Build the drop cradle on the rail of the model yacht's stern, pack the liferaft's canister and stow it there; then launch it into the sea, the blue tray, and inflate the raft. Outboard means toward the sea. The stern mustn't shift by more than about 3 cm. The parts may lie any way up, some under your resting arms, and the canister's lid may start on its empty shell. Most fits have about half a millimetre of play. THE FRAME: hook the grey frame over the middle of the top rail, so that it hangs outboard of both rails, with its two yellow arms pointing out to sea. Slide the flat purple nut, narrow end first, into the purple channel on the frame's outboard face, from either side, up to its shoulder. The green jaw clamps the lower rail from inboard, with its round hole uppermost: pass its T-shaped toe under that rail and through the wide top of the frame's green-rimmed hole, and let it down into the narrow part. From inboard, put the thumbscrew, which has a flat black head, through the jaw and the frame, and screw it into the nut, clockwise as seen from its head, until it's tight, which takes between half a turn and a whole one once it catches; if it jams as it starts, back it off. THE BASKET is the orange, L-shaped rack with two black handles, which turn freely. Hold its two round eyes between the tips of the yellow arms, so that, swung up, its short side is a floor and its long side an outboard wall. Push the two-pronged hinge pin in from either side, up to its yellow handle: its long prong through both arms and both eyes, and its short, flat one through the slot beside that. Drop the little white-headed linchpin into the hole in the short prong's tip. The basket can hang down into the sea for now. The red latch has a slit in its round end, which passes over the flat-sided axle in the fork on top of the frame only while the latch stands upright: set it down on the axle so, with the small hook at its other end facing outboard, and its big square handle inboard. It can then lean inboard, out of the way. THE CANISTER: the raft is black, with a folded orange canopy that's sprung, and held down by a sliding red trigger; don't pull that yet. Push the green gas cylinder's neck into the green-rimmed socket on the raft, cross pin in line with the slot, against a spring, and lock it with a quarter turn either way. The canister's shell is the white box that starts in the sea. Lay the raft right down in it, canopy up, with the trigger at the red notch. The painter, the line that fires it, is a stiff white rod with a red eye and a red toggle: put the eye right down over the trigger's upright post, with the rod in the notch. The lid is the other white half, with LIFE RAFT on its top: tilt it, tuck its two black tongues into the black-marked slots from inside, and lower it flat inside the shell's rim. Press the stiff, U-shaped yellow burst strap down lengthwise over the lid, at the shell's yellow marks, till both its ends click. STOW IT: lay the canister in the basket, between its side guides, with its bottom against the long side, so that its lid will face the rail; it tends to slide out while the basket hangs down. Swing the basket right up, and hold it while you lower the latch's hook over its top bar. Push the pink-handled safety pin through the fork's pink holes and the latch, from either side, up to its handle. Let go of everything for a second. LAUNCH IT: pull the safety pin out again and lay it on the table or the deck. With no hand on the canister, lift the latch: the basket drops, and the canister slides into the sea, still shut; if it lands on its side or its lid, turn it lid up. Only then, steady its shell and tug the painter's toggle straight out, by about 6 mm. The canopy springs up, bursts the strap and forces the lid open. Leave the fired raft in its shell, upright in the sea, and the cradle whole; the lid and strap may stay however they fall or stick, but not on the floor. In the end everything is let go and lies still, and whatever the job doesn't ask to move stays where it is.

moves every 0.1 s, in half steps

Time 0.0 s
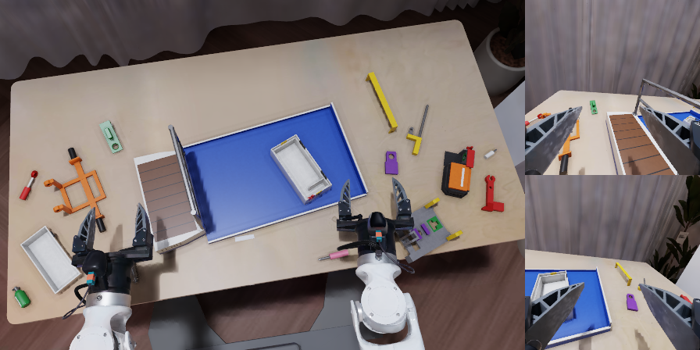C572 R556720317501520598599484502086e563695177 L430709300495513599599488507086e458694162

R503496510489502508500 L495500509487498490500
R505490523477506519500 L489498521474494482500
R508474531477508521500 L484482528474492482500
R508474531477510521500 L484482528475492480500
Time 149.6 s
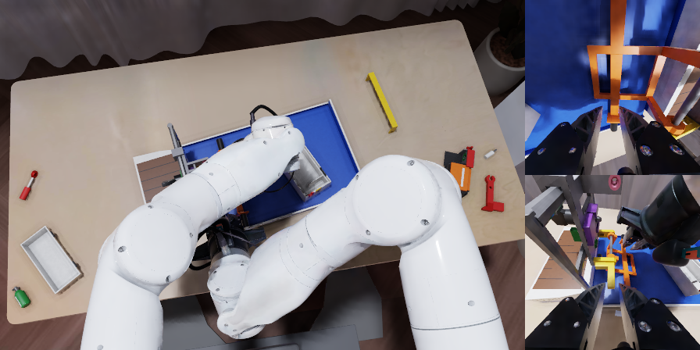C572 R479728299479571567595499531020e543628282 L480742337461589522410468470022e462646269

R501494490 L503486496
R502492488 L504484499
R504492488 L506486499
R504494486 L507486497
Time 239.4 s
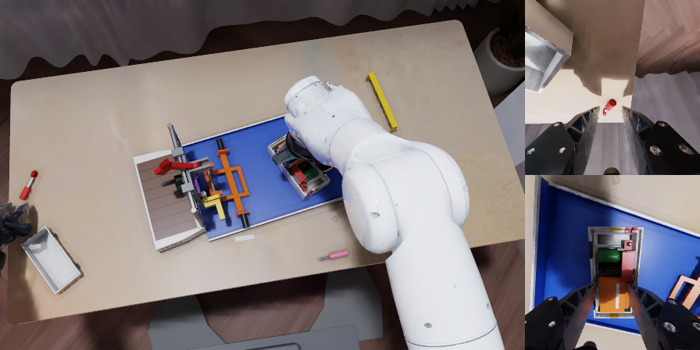C572 R519738338498600505417501444045e539619280 L361743312501569572400501500032e392643218

R498462500
R496462497
R496476497
R496492497
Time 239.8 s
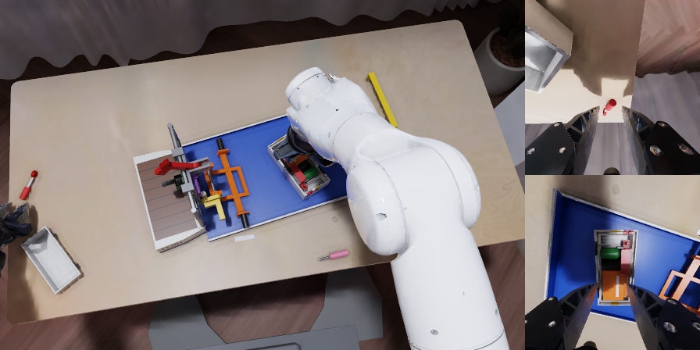C572 R520732338498600506417502444045e539614279 L361743312501569572400501500032e392644218

R496500497
R496500497
R496500499
R496500499
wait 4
L501508510
L502514516
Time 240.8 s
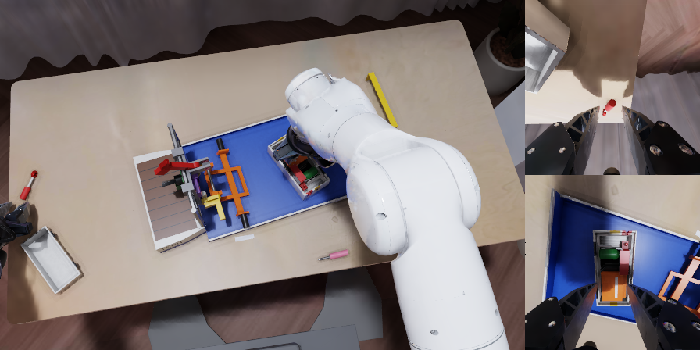C572 R519732338498600505417501444045e539614279 L361744314501569572400501500032e393644219

L504516517
L499512508
L499510508
L497510508
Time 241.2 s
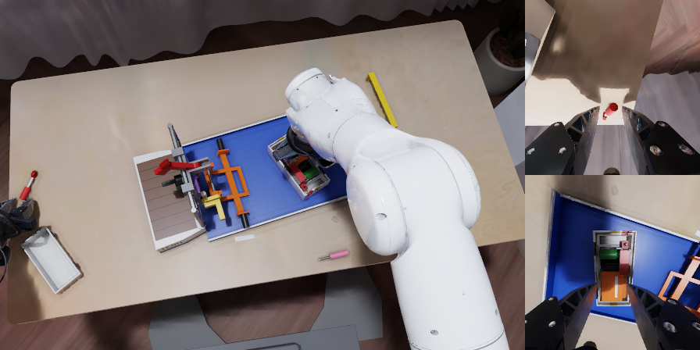C572 R519732338498600505417501444045e539614279 L361747316501569572400501500032e395647223

L499510510
L499508508
L499506506
L499506506
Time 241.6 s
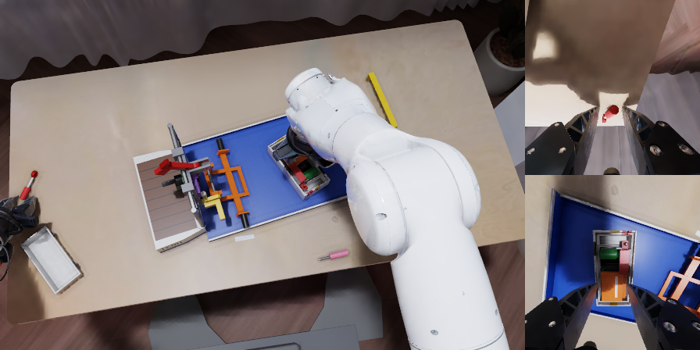C572 R519732338498600505417501444045e539614279 L361748318501569572400501500032e396649225

L500504502502498502468
L500502500502500500468
L500502498500500500482
L498500500498500500485
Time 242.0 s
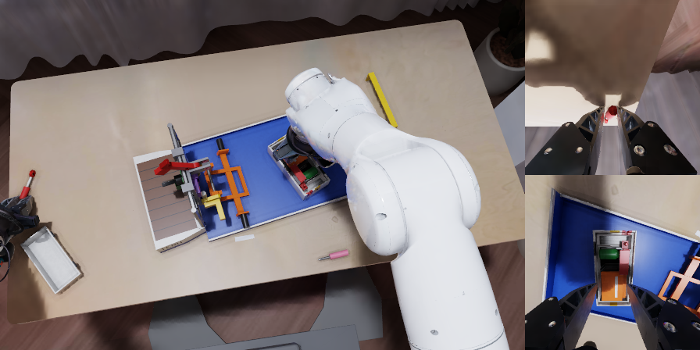C572 R519732338498600505417501444045e539614279 L361748318500568573400501500016e396649225

L500500498498500500485
L500502498500500500485
hold
hold
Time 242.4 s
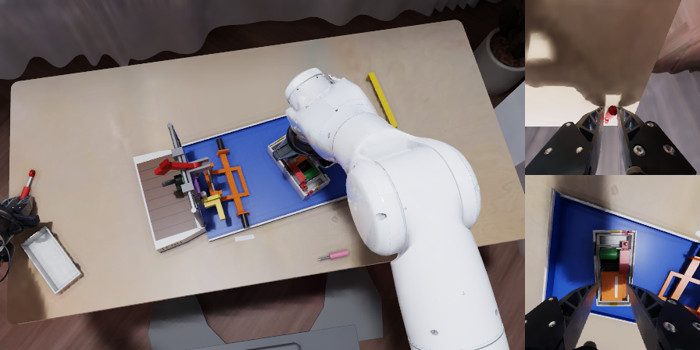C572 R519732338498600505417501444045e539614279 L361748318500568573400501500015e396649225

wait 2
L500486500
L500470500
L499458504
L501458504
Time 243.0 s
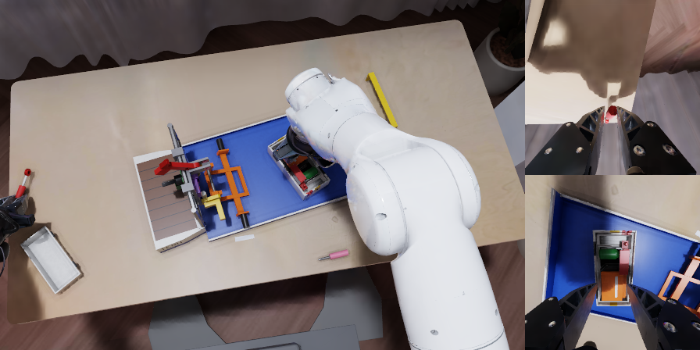C572 R519732338498600505417501444045e539614279 L361743317500569572400501499015e394646222

L501474504
L503488505
L504496503
L502496502
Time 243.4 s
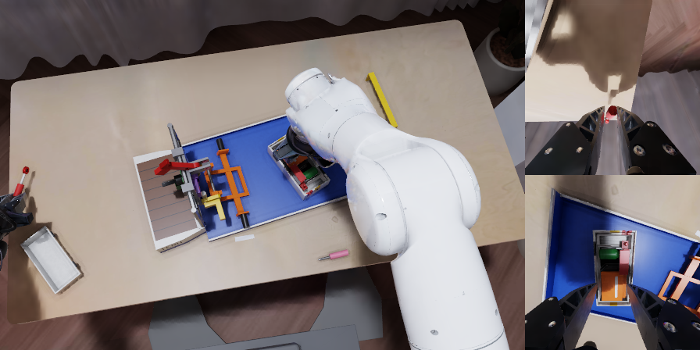C572 R519732338498600505417501444045e539614279 L361741318500569573400501500015e393644221

L500496502
L500496502
hold
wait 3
R500484486495508509500 L504476501502502498490
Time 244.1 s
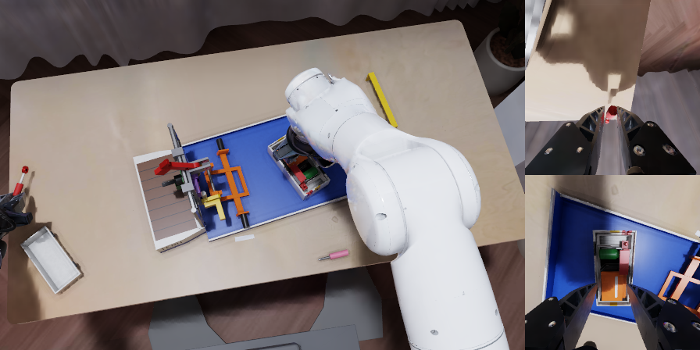C572 R519732338497600505417500445045e540613279 L361740318501568573400501500015e393643220

R500468472489514519500 L508452499
R504462470487516522481 L510434499505502495490
R504464470489514523481 L518428501507504493490
R504468472489514519489 L516430500507504493490
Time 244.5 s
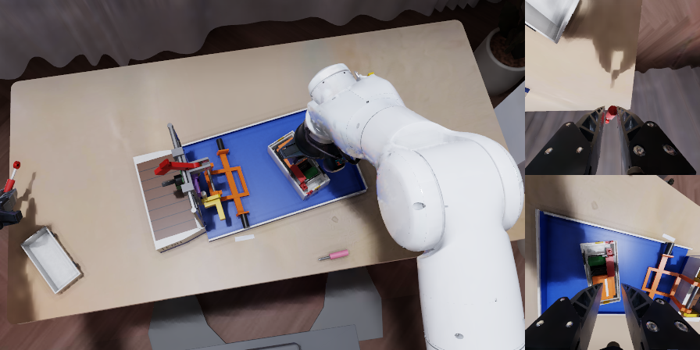C572 R519725332482598498413483453027e547606278 L363728317504566575400504502015e390637212

R502468472489514519500 L525430508510506489490
R502468472489514519500 L533430513512508486490
R504468472489514519500 L533430513512508484490
R503462466486516524500 L544444520515512480490
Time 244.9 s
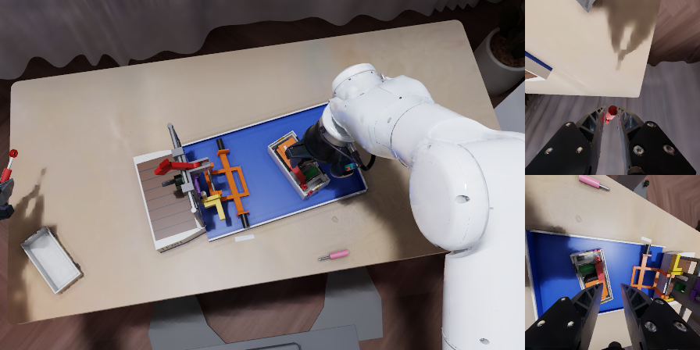C572 R519719327471595493412470462027e553602277 L368716318513561578401512507015e389635206

R502456460484518528500 L555456528520514475490
R503472476490512517500 L560470521520512475490
R503490492497504506500 L561480511516510476490
L568482504513510478490
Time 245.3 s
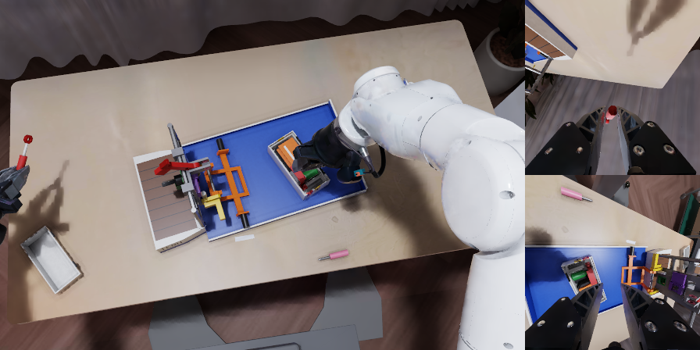C572 R519714322458590490414457471027e560598276 L381708322531544584406529519015e389636207

L573480500511510479490
L572480494511508479490
L572478494511506481490e499508480
L572480490507506483490e499508478
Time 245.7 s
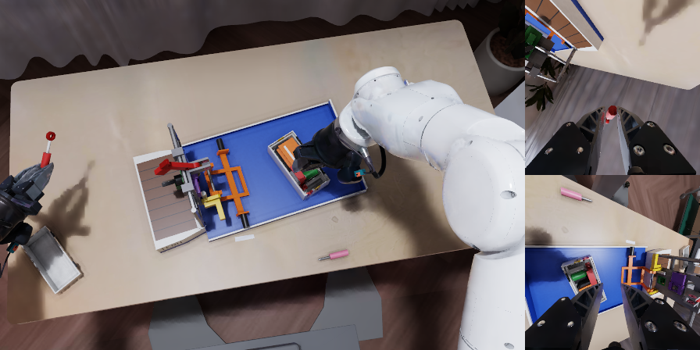C572 R519714322458590490414457471027e560598276 L396703322541532586412540527015e389636205

L572478490507506483490
L570478490507506483490
L570478490505504482490
L568478488504504484490
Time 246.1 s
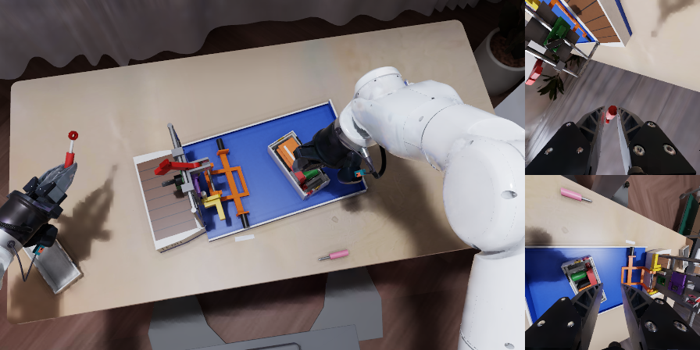C572 R519714322458590490414457471027e560598276 L410698320547523585418548531015e389636201

L571478486504504484490
L568478488502504484490
L571478486502504484490
L569478486502502486490
